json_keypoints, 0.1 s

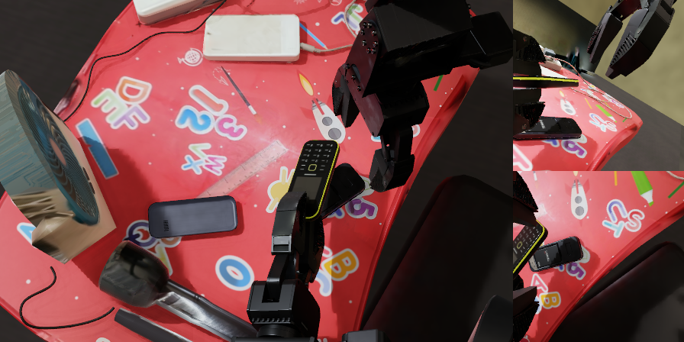R 226 -76 123, 5 9 -99, -79 61 2, 69. L 251 9 84, 34 -92 -18, -47 0 -88, 14. Camera 126 324 985, 20 -33 -92, -85 -52 0
{"right": {"points": [219.8, -86.4, 241.9, 260.8, -103.1, 121.8, 190.3, -48.2, 123.3]}, "left": {"points": [210.2, 120.1, 105.9, 243.0, 9.4, 69.3, 258.9, 9.4, 99.1]}}

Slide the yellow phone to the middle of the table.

{"right": {"points": [230.8, -81.2, 248.8, 275.2, -89.6, 129.0, 195.9, -47.7, 130.2]}, "left": {"points": [210.5, 120.0, 108.8, 250.2, 10.6, 77.8, 251.6, 7.4, 97.5]}}
